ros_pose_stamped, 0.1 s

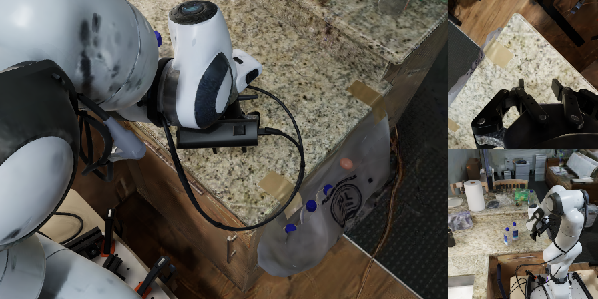R 399 71 77, 8 -16 -98, -65 74 -17, 55. Camera 63 -240 854, 36 35 -86, 70 -72 0
pose: {position: {x: 0.3993, y: 0.0715, z: 0.0767}, orientation: {x: -0.348, y: 0.933, z: -0.087, w: 0.008}}
gripper: {position: 0.0547}

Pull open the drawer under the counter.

pose: {position: {x: 0.3740, y: 0.1021, z: 0.0798}, orientation: {x: -0.377, y: 0.918, z: -0.125, w: 0.014}}
gripper: {position: 0.0555}
